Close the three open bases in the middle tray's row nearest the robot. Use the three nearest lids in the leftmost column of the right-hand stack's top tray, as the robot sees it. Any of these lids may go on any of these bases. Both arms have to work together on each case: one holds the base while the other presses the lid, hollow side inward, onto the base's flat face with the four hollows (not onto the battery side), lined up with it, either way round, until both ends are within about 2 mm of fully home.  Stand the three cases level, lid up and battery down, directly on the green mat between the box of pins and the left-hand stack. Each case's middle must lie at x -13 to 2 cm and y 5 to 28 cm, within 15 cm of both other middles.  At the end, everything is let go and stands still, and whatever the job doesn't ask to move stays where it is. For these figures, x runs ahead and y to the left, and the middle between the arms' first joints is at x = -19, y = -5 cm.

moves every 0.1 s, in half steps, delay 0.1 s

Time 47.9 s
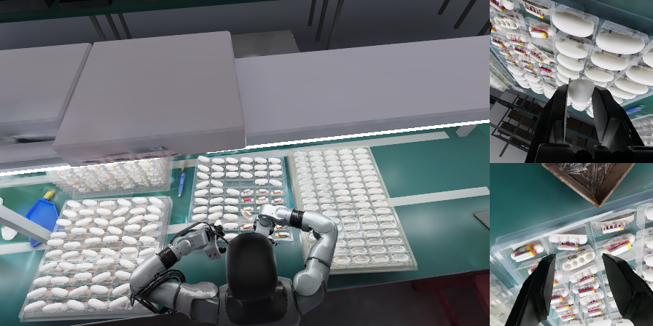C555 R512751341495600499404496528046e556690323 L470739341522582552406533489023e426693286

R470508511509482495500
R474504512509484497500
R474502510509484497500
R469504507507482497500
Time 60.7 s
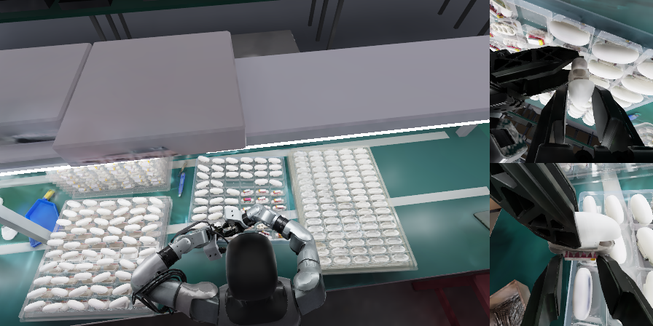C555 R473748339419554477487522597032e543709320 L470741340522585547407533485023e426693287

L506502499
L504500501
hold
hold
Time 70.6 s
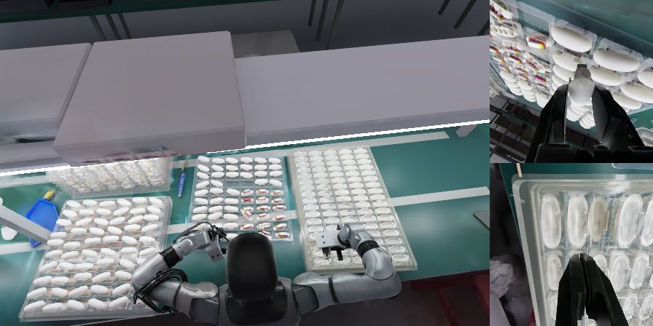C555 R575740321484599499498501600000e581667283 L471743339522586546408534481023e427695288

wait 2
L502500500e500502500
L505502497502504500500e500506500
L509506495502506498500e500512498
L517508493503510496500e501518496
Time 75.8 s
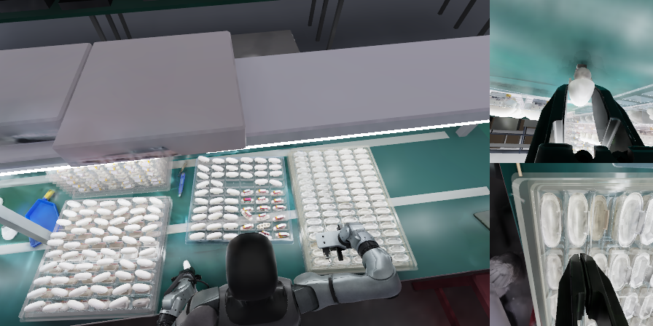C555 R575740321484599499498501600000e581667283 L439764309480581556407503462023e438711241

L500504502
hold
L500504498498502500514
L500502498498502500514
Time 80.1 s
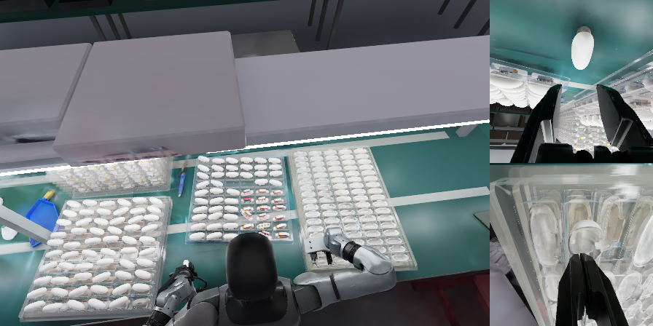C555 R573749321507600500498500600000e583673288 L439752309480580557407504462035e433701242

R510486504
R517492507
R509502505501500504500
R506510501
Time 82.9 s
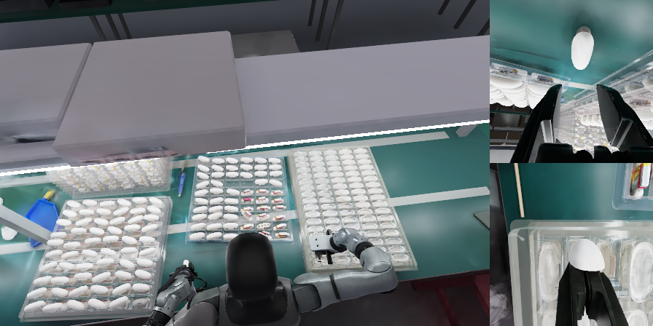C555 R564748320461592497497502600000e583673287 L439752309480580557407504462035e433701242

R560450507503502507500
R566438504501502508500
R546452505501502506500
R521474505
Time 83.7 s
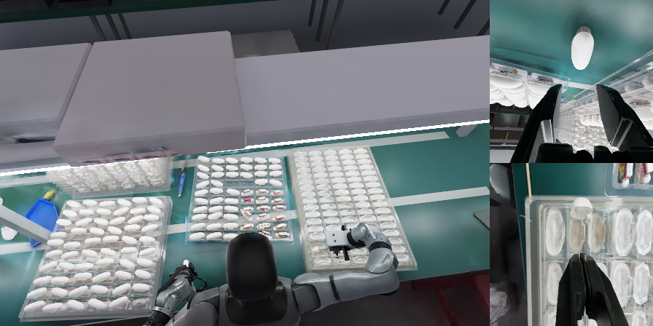C555 R574739321457590497497501600000e583671286 L439752309480580557407504462035e433701242

hold
hold
hold
hold
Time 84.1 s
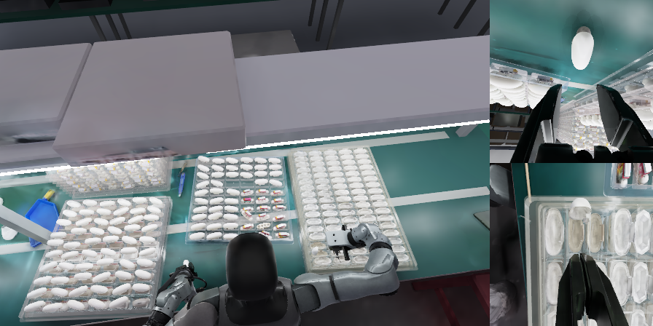C555 R574739321456590498497501600000e583671286 L439752309480580557407504462035e433701242

L502502500e500500502
L508504503499498492500e500504502
L515508506500494484500e502512502
L527512508502490472500e504518503
L539516510504486462500e506524501
L548518516505482452500e507530505
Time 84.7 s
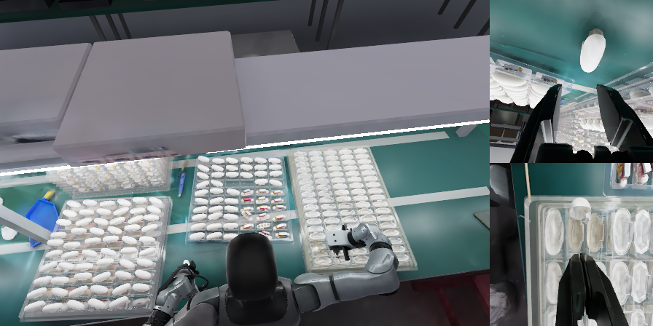C555 R574739321456590498497501600000e583671286 L442753311486581557410513459035e433703243

L559516523505480444500e509538509
L569514527504480436500e510542514
L580510533505480428500e511546518
L587506538504480422500e515548523
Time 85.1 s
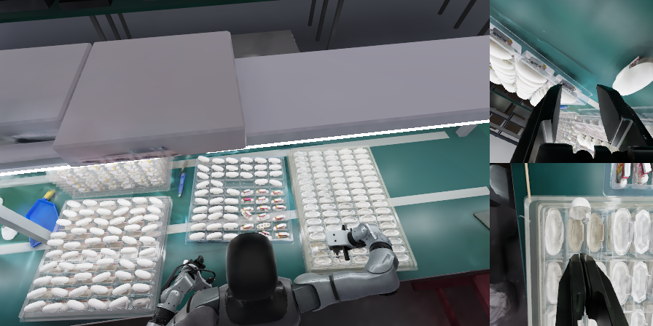C555 R574739321456590498497501600000e583671286 L452755316506579560424543451035e435710245

L594498543503480415500e516552529
L602490548500480411500e517554535
L608482549496482408500e520554542
L612476550492486406500e523552550
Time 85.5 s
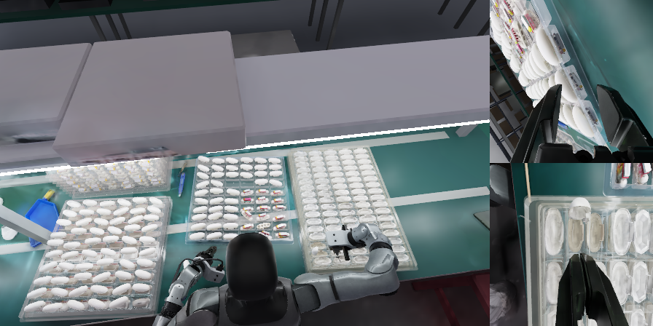C555 R574739321456590498497501600000e583671286 L467754325534567566459574446035e437719251

L616470549489490405500e524550554
L618464547484496408500e527546561
L621460541480500410500e528540567
L624458534473506415500e531534572
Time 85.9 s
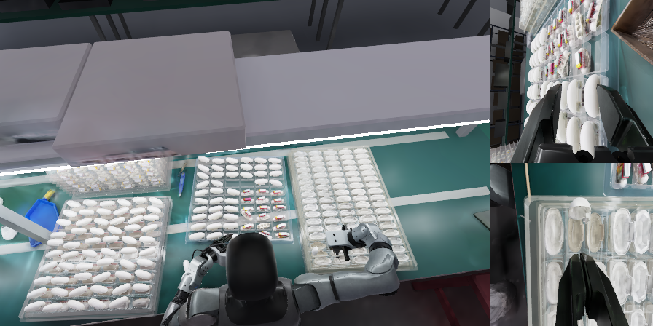C555 R574739321456590498497501600000e583671286 L486748335561544566506581441035e442728261

L628460526468512420500e533528576
L631460516465518428500e536522579
L633464507461522437500e538514579
L632466494458526447500e540506579
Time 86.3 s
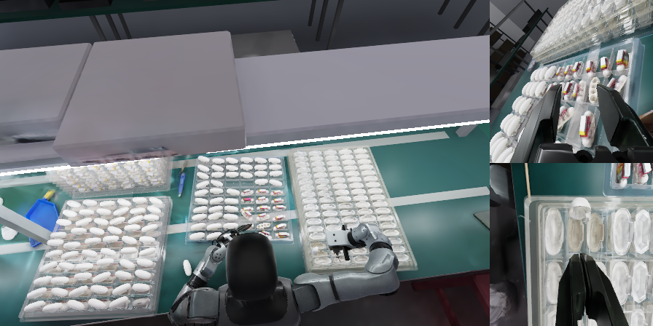C555 R574739321456590498497501600000e583671286 L507740341580522557535560428035e447732274

L630472482456530459500e540500579
L626480471456532469500e541492575
L620486460457534479500e541486571
L611494453459534488500e540482567
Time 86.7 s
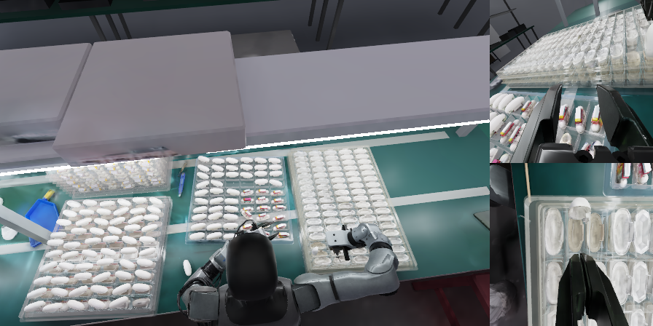C555 R574739321456590498497501600000e583671286 L529735340591513539533533412035e454732288

L602498445462534496500e541478563
L590504443465532503500e540474557
L578510441469528507500e537472550
L566516443474526512500e536472544
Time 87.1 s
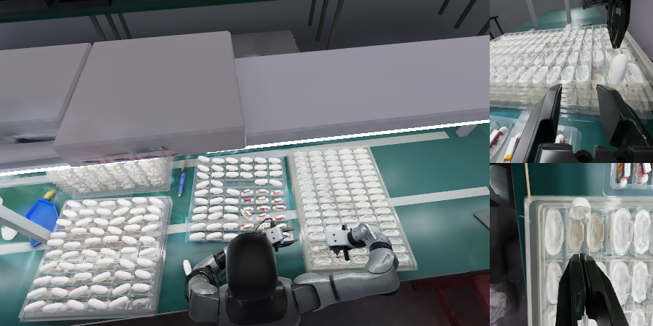C555 R574739321456590498497501600000e583671286 L545735332597517519517512402035e461729299

L553516448477524515500e533472537
L542516454483520516500e529474533
L532514461488516514500e524476528
L525512468490512511500e521480521
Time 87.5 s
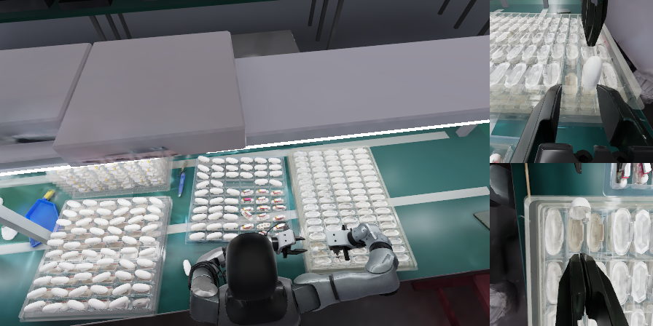C555 R574739321456590498497501600000e583671286 L553739324596527504504500400035e465725305

L520506477493510509500e518484517
L515500484497508506500e512488512
L509492491e509492507
L507488495
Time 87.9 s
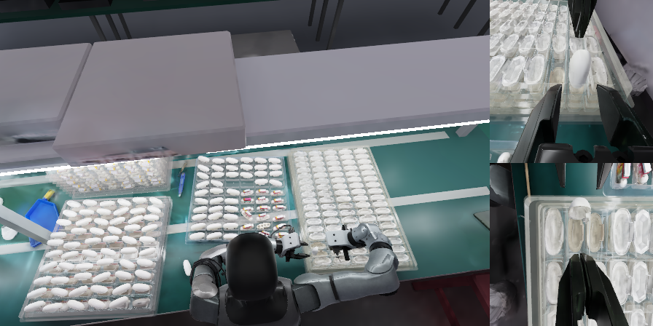C555 R574739321456590498497501600000e583671286 L555742320594533498500495400035e468723307

L509486497
L508484499
L508484499
L508484499
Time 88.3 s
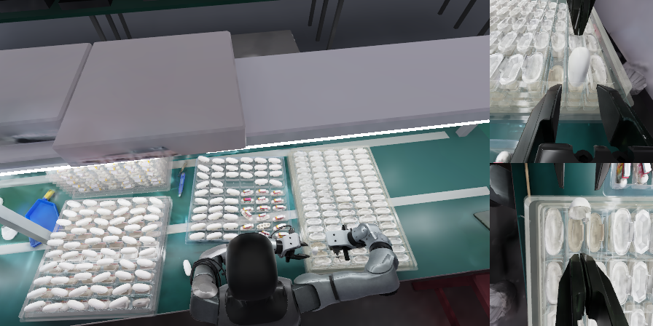C555 R574739321456590498497501600000e583671286 L555742320594533498499494400035e468723307

L506486501
L504490501
L502494500
L502496498
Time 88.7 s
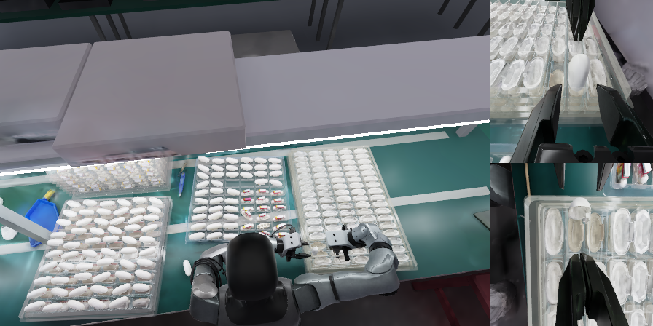C555 R574739321456590498497501600000e583671286 L556741320595533498499496400035e468722308

hold
hold
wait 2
L506502501500500498500
L510504500503498496500
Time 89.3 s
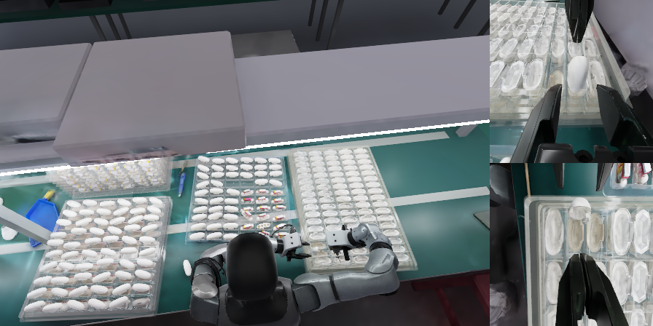C555 R574739321456590498497501600000e583671286 L556740320595532497498496400035e469722308

L512508502
L510512504504498499500
L510512504506500499500
L506510503
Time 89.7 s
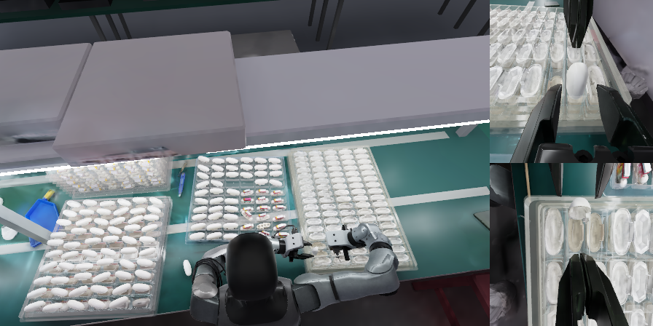C555 R574739321456590498497501600000e583671286 L558740320596530498499497400035e470723307

L506512501
L506512499
L509512497
L508512499
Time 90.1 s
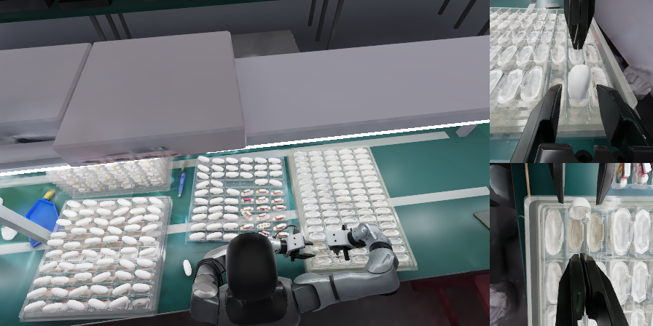C555 R574739321456590498497501600000e583671286 L560740320596529498499499400035e472723307

L508510499
L506510499
L508510499
L508510499
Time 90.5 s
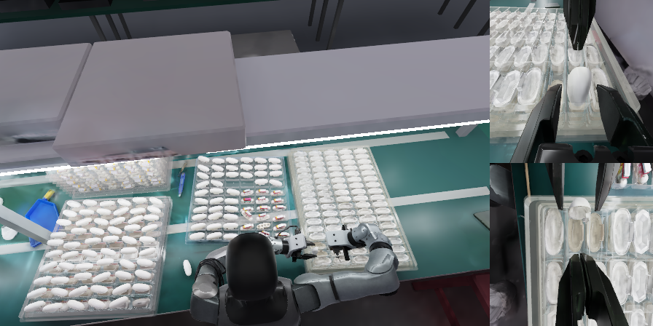C555 R574739321456590498497501600000e583671286 L562741320596529498499498400035e473723307

L508510499
L506510501
L504508501
L502508500
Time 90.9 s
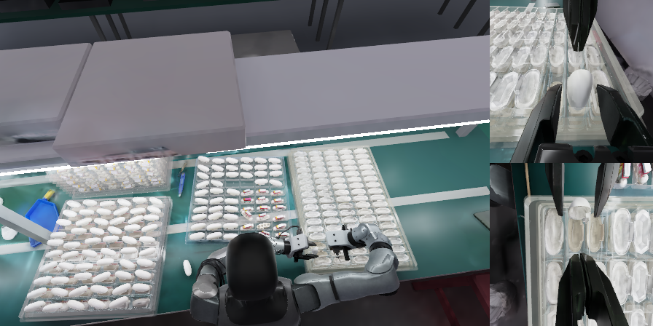C555 R574739321456590498497501600000e583671286 L563742320596529498499498400035e475723306

L500506500
L500506498
L500506498
L500506498
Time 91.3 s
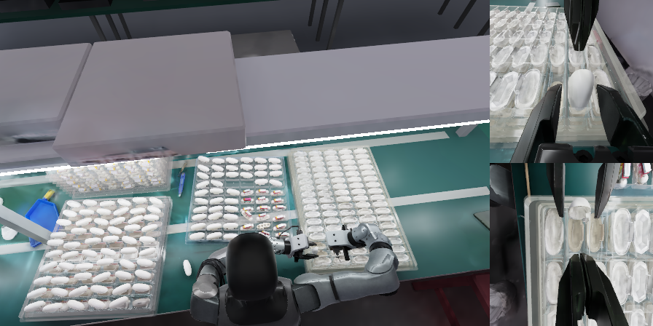C555 R574739321456590498497501600000e583671286 L563742321596529498499498400035e475723306

L500504500
hold
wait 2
L500500498500500500494
L500500500500500500494
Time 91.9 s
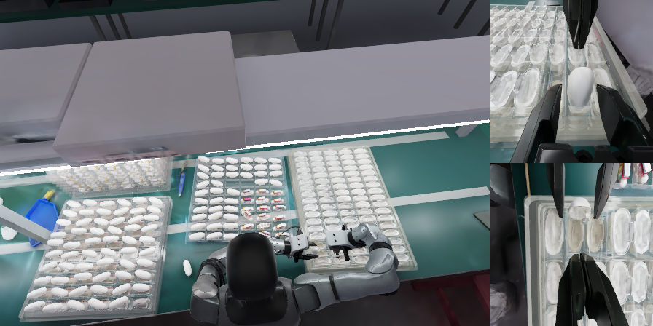C555 R574739321456590498497501600000e583671286 L563743320595530498499499400035e475723306

L500500500500498500488
L500500500500498500488
L500500498500500500488
L498502498500500500488
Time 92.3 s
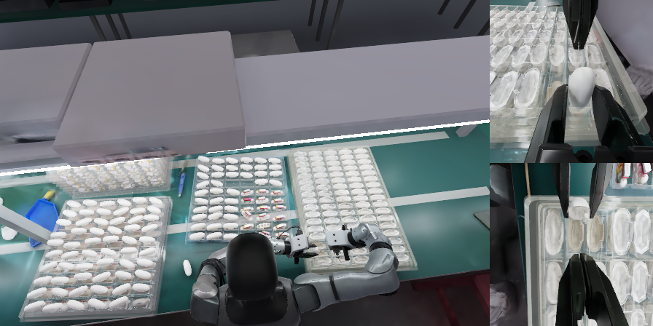C555 R574739321456590498497501600000e583671286 L563742320596529499499499400023e475723306

L498502500500500500494
L498500500500500500494
L498496502500500500494
L500490502500500500504
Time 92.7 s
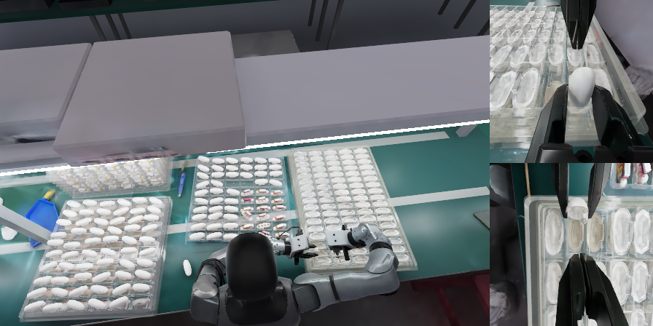C555 R574739321456590498497501600000e583671286 L563742320596529498499499400023e475723306

L500480502
L499470504
L499474504
L499472504
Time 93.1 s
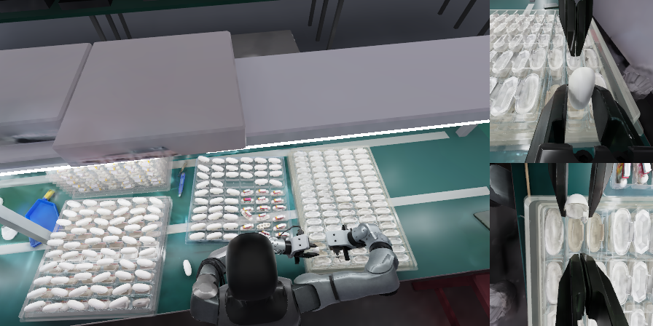C555 R574739321456590498497501600000e583671286 L563739320595530498498500400023e475722307

L497468504
L497462504
L497470504
L499482504
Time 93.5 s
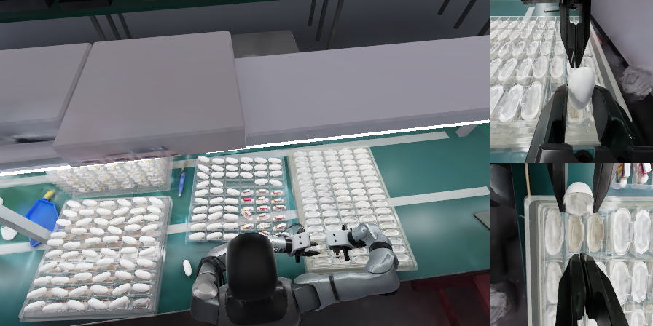C555 R574739321456590498497501600000e583671286 L563735320595530498498500400023e475720309

L499492504
L499496504
L499496504
L499496504
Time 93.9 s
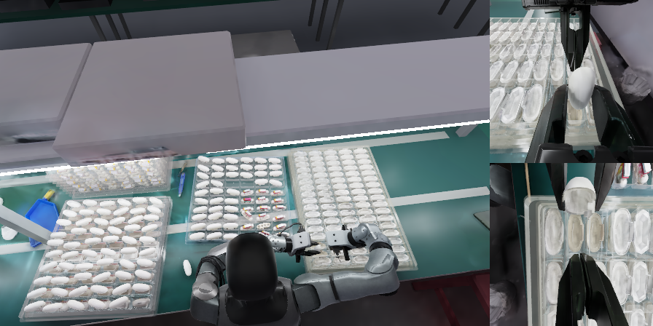C555 R574739321456590498497501600000e583671286 L563734320595530498498500400023e475720309

L499496504
L499496504
L499498504
hold
hold
